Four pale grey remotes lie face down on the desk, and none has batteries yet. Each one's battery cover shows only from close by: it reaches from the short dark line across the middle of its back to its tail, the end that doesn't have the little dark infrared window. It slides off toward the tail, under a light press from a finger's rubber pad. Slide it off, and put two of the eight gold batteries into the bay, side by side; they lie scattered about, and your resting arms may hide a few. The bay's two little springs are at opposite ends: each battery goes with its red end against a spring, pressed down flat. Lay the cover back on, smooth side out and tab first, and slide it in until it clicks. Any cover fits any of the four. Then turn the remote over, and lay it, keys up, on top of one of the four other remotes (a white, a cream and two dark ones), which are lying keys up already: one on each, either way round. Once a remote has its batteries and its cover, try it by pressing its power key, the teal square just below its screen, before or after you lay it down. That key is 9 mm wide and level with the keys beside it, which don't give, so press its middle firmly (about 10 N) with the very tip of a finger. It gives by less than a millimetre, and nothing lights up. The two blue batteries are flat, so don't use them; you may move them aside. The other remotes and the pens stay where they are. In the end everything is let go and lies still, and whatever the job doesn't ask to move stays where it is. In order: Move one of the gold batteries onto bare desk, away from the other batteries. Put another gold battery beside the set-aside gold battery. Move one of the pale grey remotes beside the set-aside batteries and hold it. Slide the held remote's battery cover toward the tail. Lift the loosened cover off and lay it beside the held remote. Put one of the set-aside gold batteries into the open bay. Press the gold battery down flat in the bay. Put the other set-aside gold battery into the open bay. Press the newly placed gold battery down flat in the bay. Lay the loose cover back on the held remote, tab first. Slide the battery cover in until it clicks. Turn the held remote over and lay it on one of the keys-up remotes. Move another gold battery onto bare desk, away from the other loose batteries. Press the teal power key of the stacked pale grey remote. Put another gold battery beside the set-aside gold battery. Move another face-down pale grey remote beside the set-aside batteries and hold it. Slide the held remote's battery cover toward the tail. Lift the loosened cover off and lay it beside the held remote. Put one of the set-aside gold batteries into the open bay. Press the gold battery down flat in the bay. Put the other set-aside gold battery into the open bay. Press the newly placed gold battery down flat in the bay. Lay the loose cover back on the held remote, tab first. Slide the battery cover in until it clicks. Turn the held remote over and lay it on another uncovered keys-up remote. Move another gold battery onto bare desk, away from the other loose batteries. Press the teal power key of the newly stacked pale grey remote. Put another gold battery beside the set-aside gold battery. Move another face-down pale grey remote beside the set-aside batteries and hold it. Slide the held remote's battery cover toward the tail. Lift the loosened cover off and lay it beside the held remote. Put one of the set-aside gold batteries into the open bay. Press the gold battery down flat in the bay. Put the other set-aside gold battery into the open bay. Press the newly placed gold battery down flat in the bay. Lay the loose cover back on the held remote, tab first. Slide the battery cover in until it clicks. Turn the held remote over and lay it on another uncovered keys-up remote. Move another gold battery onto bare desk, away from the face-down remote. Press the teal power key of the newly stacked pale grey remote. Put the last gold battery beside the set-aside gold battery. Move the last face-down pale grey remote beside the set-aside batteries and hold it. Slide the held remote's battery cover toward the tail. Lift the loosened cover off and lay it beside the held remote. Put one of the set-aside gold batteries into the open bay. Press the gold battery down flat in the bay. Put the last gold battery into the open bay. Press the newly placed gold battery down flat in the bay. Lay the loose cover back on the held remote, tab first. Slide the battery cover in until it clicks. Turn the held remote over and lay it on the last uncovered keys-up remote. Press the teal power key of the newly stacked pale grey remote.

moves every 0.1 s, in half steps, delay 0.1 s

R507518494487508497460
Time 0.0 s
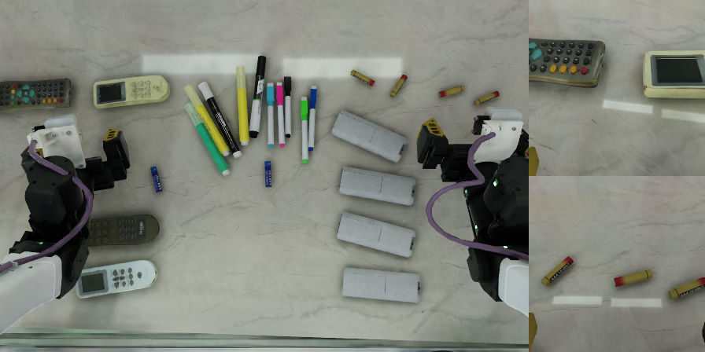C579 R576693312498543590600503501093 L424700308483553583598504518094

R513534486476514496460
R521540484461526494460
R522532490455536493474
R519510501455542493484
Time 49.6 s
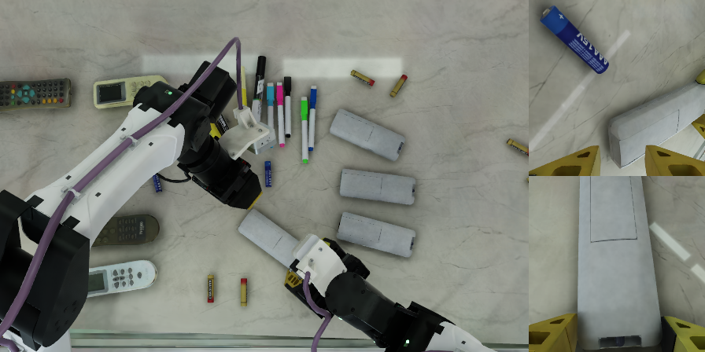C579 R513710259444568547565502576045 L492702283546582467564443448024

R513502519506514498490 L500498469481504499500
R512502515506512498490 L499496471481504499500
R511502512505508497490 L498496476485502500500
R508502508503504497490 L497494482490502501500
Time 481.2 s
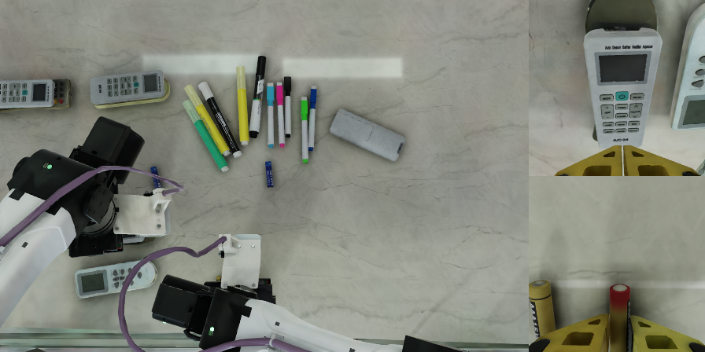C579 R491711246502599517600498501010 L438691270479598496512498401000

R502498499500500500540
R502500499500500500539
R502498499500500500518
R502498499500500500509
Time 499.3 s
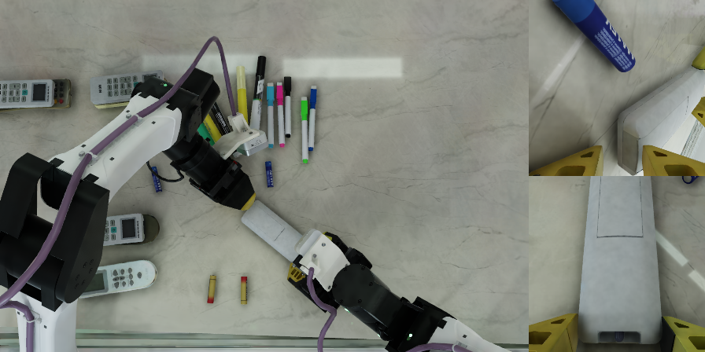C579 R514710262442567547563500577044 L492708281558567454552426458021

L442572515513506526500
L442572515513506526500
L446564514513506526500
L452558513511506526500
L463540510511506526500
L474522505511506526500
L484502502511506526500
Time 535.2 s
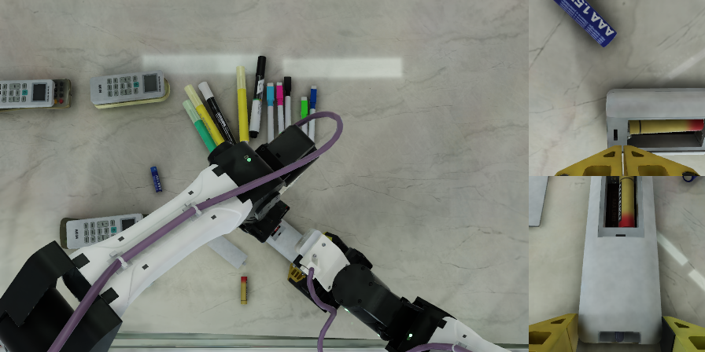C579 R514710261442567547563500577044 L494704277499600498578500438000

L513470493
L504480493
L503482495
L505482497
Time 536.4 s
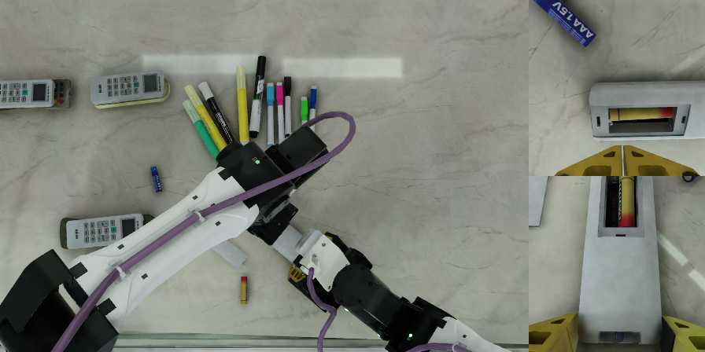C579 R514710261442567547563500577044 L496700276499600498578500437000

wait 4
L499508502
L499514502
L497526505502500499500
L498540507
L497552505
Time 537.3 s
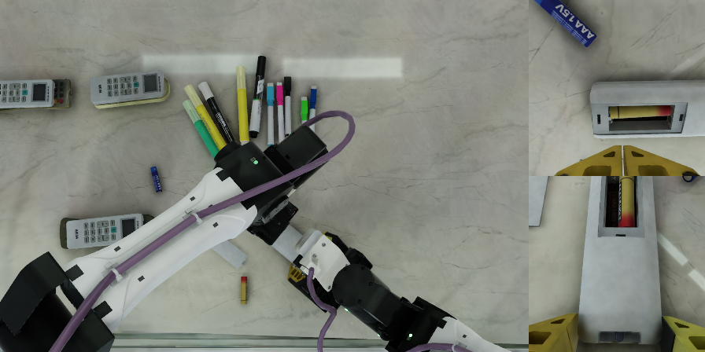C579 R514710261442567547563500577044 L496700276499600499578500437000

L497560505
L497562505
L495562503500500500500
L497556505
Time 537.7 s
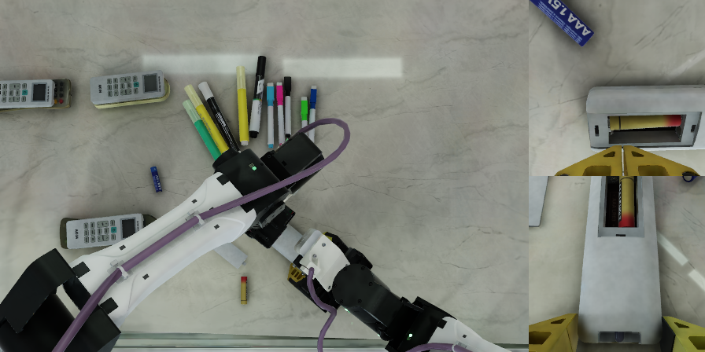C579 R514710261442567547563500577044 L495704275500600499578500437000

L497550505
L497546503
L496544501
L494542502
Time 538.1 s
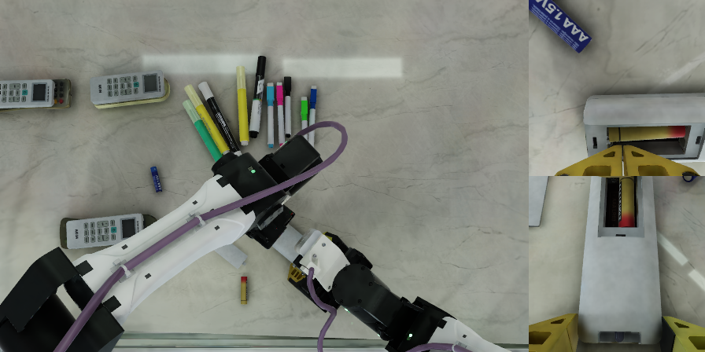C579 R514710261442567547563500577044 L496706275501600500578499437000

L494540502
L494540502
L494540500
L494536500
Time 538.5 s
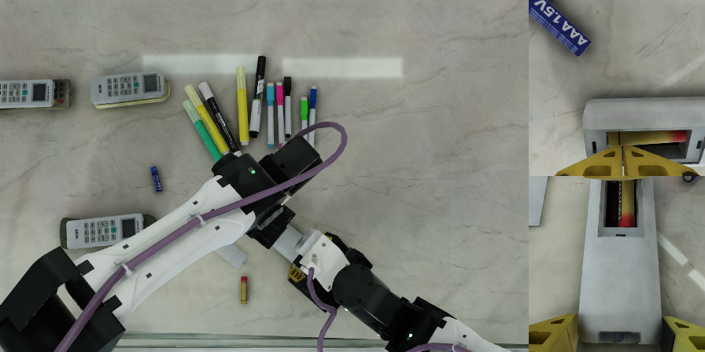C579 R514710261442567547563500577044 L496707276501600500578499437000

L495530497
L495528495
L493532496
L493538496
L493546496
L493556496
L492560494
L492564494
L492564494495502505500
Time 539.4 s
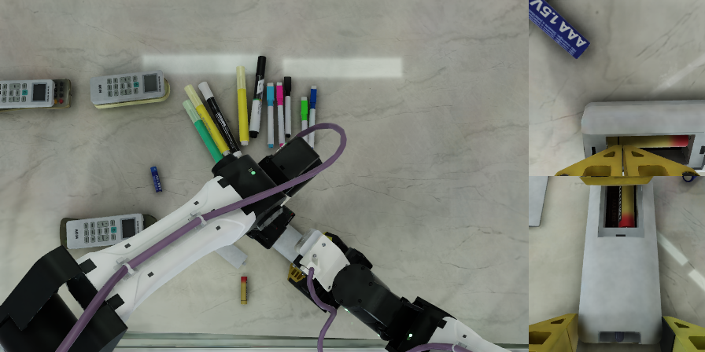C579 R514710261442567547563500577044 L496707276501600501578499437000

L492564494495502505500
L492562494495500505500
L492562494495502505500
L493562496495502505500
L492562494495502505500
L492562494495502505500
L492562494495502505500
L487544489492502508500
L478528481489502513500
L479496483489502513500
L482462486489502513500
L490446494492500508500
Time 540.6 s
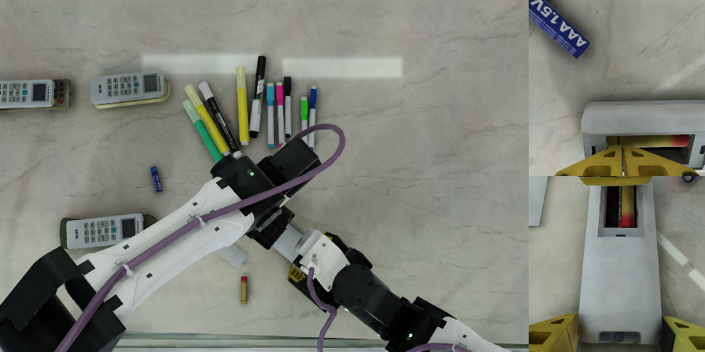C579 R514710261442567547563500577044 L496707275501600501578499437000

L501434504499500502500
L501450502
L495464497
L493470496
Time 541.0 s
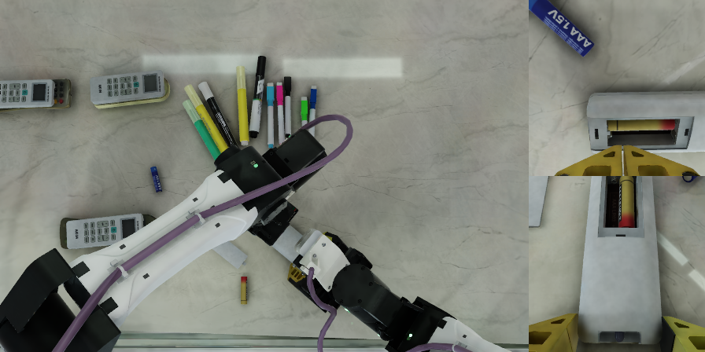C579 R514710261442567547563500577044 L497703276500600500578500437000

L493472498
L496472499
L498474501
L498478501
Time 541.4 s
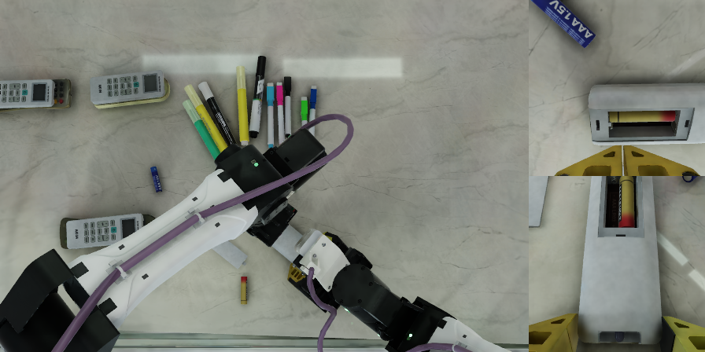C579 R514710261442567547563500577044 L496701276499600498578500437000

L498484501
L501488502
L501492502
L502498501
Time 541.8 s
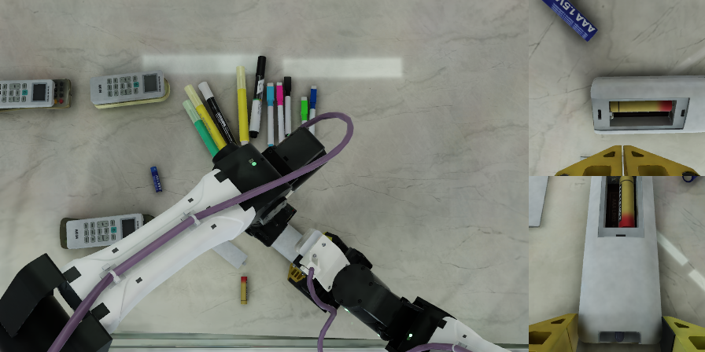C579 R514710261442567547563500577044 L496699275499600499578500437000

L501500502
hold
L501492502500500500526
L502482501500500500526
L489480480499492502517
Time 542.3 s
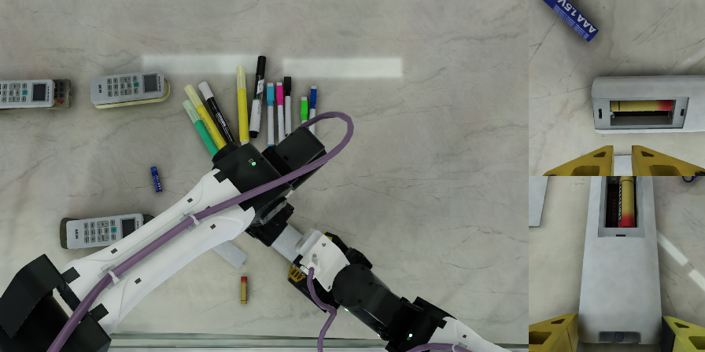C579 R514710261442567547563500577044 L496698276499600499578500437017

L472484458497484505500
L476494438503460497500
L486508423512442489500
L492528399515424488500
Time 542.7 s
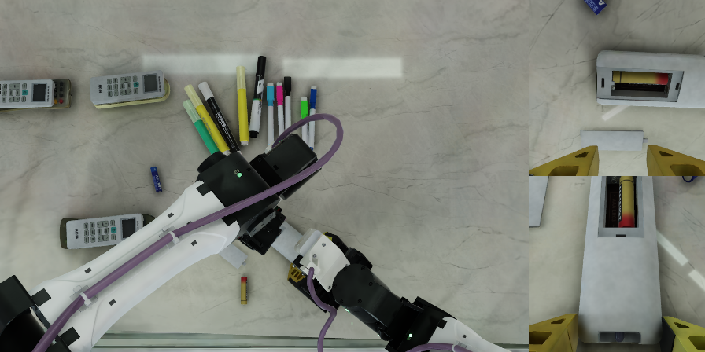C579 R514710261442567547563500577044 L493694273500600500582500442026

L500540388519412487500
L501548394516410490500
L504552406512414491500
L508544444511430493500
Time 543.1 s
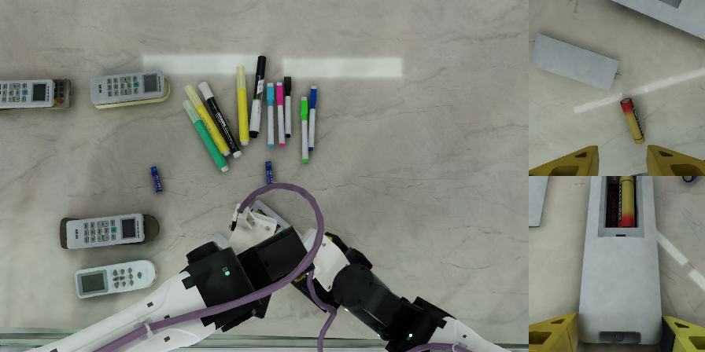C579 R514710261442567547563500577044 L489698249500600507597502474026

L509534471509446496500
L507522494507464496500
L502520501505476497500
L499522504504486499500
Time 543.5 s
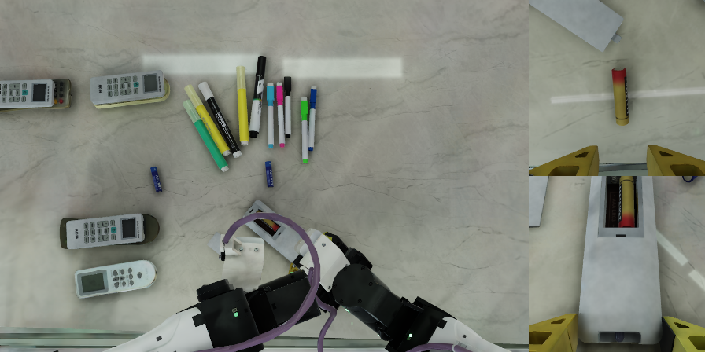C579 R514710261442567547563500577044 L490700243499600510600501496026

L499522502502490499500
L499522502502494499500
L499522502
L499518502
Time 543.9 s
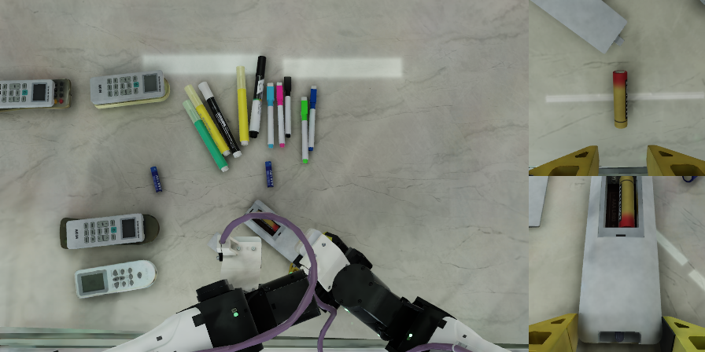C579 R514710261442567547563500577044 L490701243500599510600500500026

L501512502
L501508502
L498508501
L498506499
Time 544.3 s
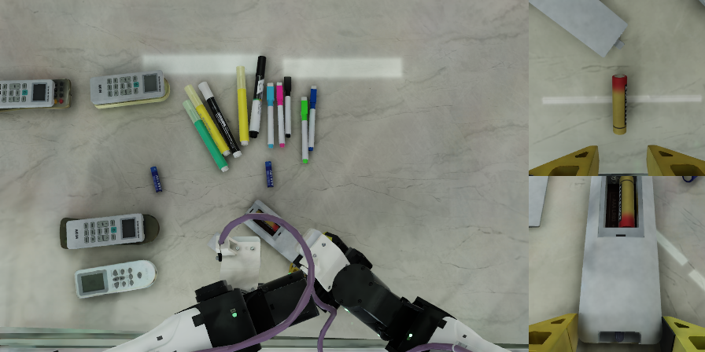C579 R514710261442567547563500577044 L491702244501599512600499502026

L495506497
L495506497
L498504499
hold
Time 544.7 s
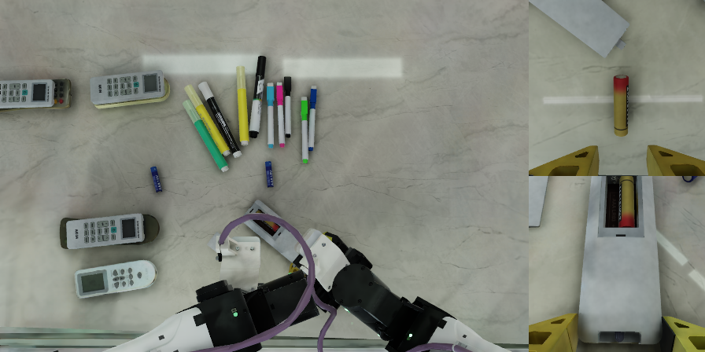C579 R514710261442567547563500577044 L490702244500599511600500502026

hold
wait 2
L502504501
L505512503501502498500
L507526502
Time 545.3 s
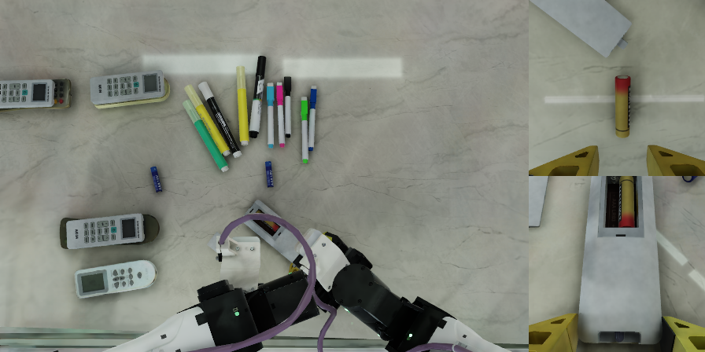C579 R514710261442567547563500577044 L490703244499599511600500502026

L507538502
L502540501
L502536499500502500500
L504524501
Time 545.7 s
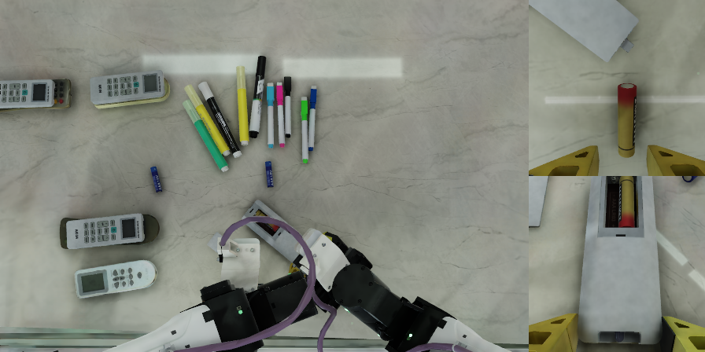C579 R514710261442567547563500577044 L490708243498599511600501502026

L507516502
L504508501
L502504501
hold
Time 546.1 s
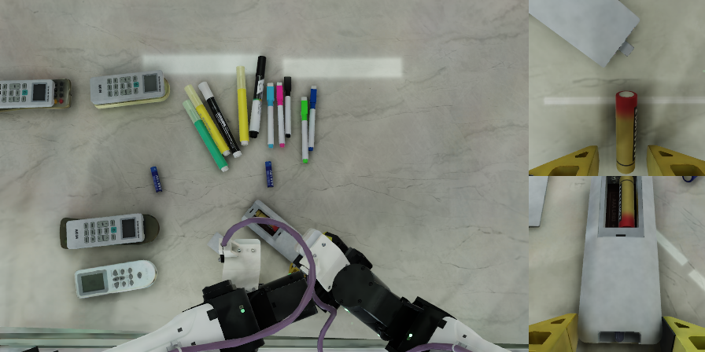C579 R514710261442567547563500577044 L490711244499599511600501502026

hold
hold
hold
hold
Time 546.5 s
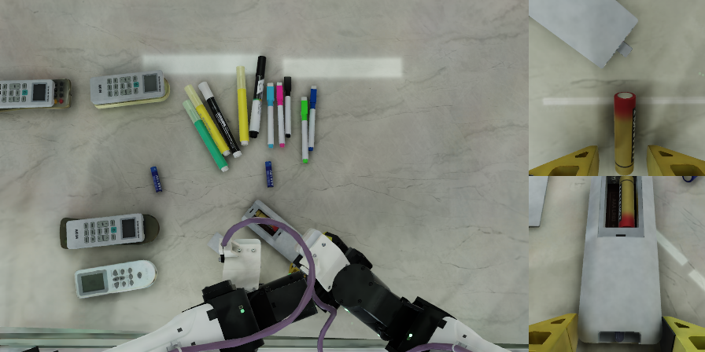C579 R514710261442567547563500577044 L490711244499599511600501502026

hold
L500500500500502500482
L500500500500502500482
L499500498500502500491
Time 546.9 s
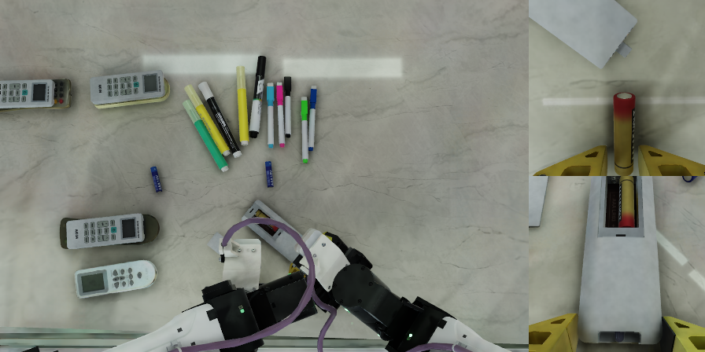C579 R514710261442567547563500577044 L490711244499599511600500501013

hold
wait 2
L502474501
L503446503501500498500
L495430514496490499500
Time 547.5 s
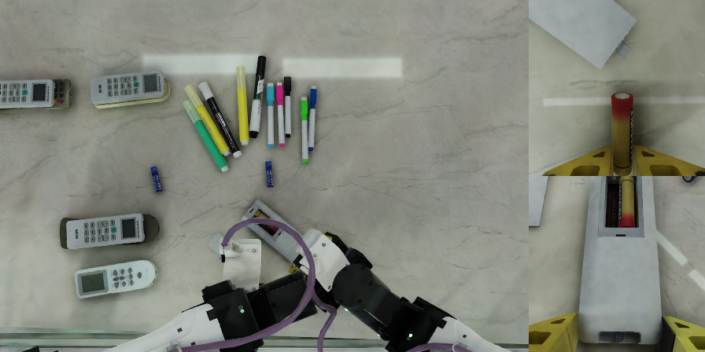C579 R514710261442567547563500577044 L490711244499599511600501501009

L488414524490478501500
L488420551475452500500
L484436566463428501500
L512446579457406493500
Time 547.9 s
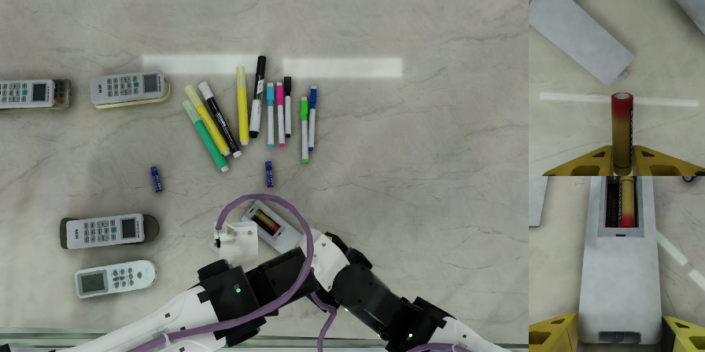C579 R514710261442567547563500577044 L490702251499600508599499513009

L539456577455394487500
L556464556461400483500
L561470538467406484500
L552484517476430486500
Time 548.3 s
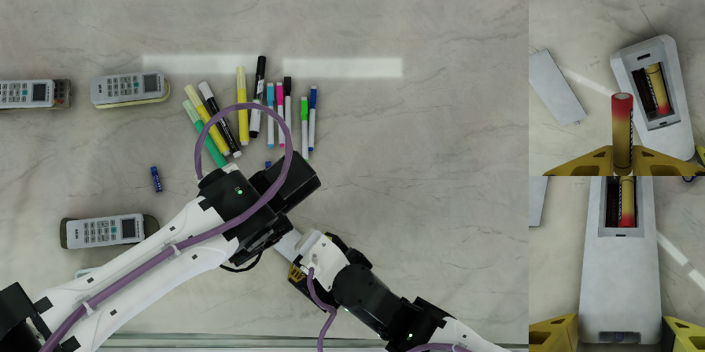C579 R514710261442567547563500577044 L496697269507600497582496557009

L546496511483450484500
L519510495483468492500
L505518488486478495500
L501518487487484497500
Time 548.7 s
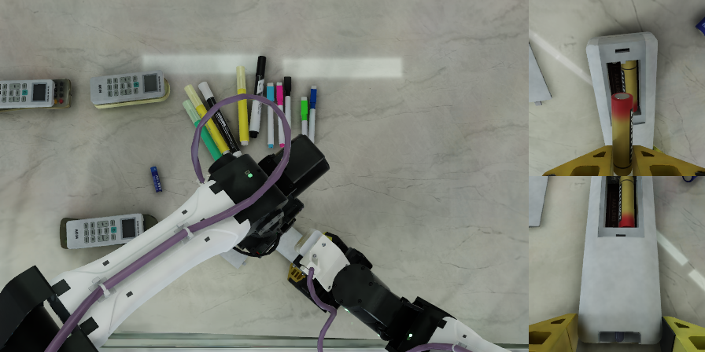C579 R514710261442567547563500577044 L501698271511599493568497573009

L501512487487488499500
L506502492491490496500
L507498494491490496500
L509498496492490494500
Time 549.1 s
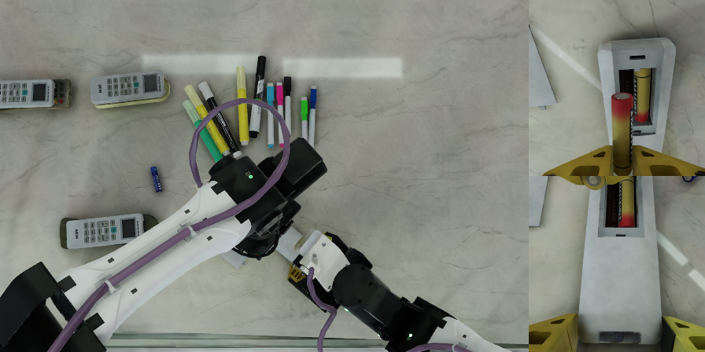C579 R514710261442567547563500577044 L500700269510599491567500574009

L509498494492490494500
L507498496493492496500
L503498497495494497500
hold
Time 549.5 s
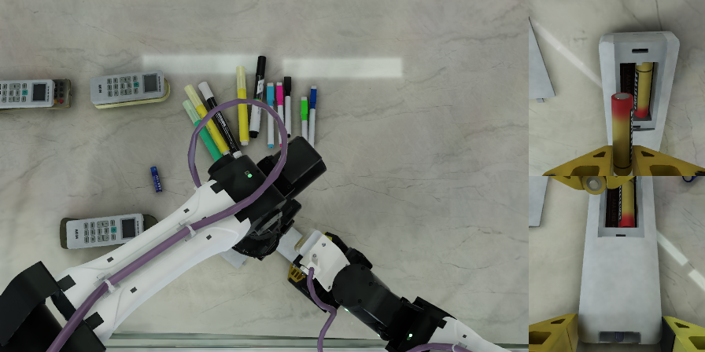C579 R514710261442567547563500577044 L501700269512599489564500577009

hold
hold
hold
hold
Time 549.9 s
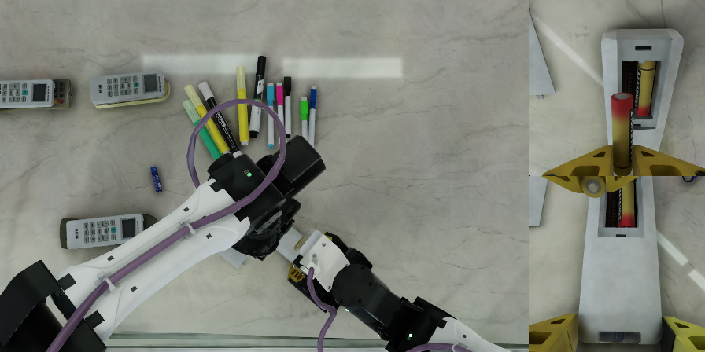C579 R514710261442567547563500577044 L501700269513598488563501578009

L501502502
L501504504
L503512505
L506520507
L506524507
L506526507
L503524503
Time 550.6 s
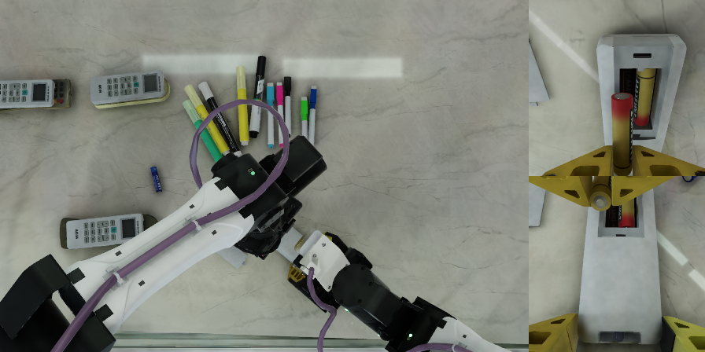C579 R514710261442567547563500577044 L501702269513598488563501578009

L501526502
L498522499
L498518499
L496514499
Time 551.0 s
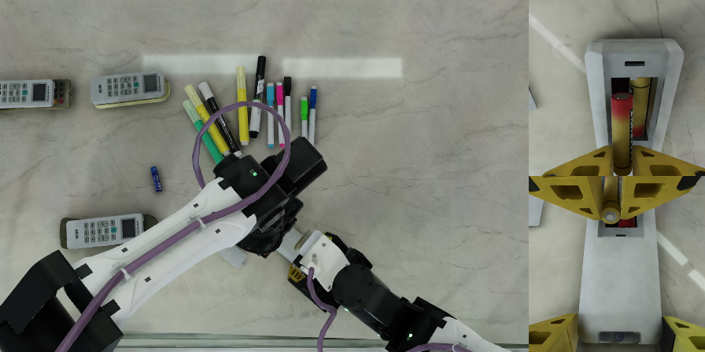C579 R514710261442567547563500577044 L502705270513598488563501578009

L496510499
L496510499
L495510497
L495510497
L495508497
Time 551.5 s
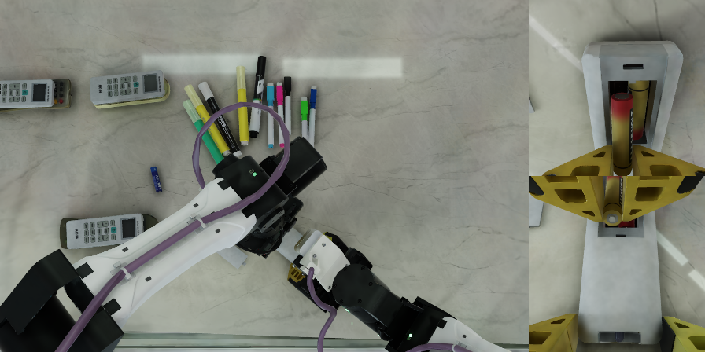C579 R514710261442567547563500577044 L502705270513598489563500578009

L498506499
L498504499
hold
hold
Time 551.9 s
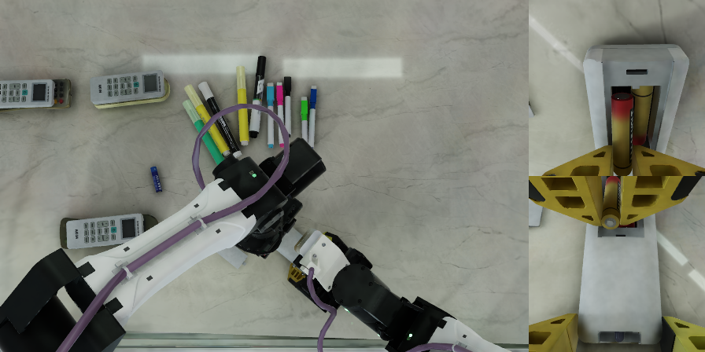C579 R514710261442567547563500577044 L502706270513598489563500578009

L498500499500500500508
L498500499501500502508
L498500499500500500506
hold
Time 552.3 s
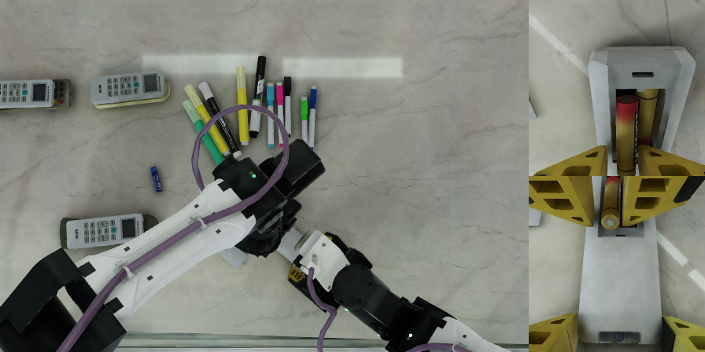C579 R514710261442567547563500577044 L501706269513598488563501578016

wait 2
L505466505
L506436509505500495500
L508422508505500495500
L505416505505502495500
L503428503512518491500
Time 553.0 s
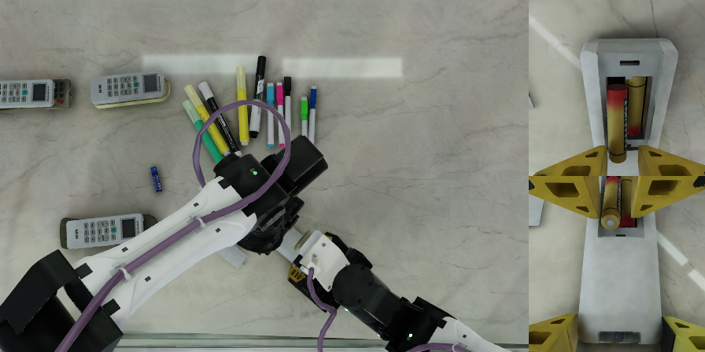C579 R514710261442567547563500577044 L502703270514598489563500578016

L501444504519534487500
L506454507529564476500
L512462507538590470500
L519464501538614455500
